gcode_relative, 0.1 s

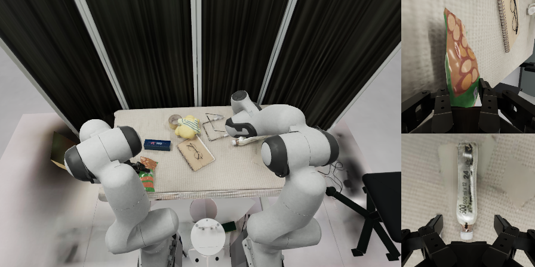R 569 -211 133, 8 -24 -97, -95 -32 0, 76. L 355 350 46, -2 -76 -65, -1 -65 76, 35. Camera -160 47 1185, 56 0 -83, -1 -100 0

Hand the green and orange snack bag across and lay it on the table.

T1 G91 G1 X3.4 Y-10.3 Z-13.3 A0.0 B0.0 C0.0 S76.0
T2 G91 G1 X-0.5 Y0.5 Z-2.1 A3.6 B-0.2 C0.0 S54.6
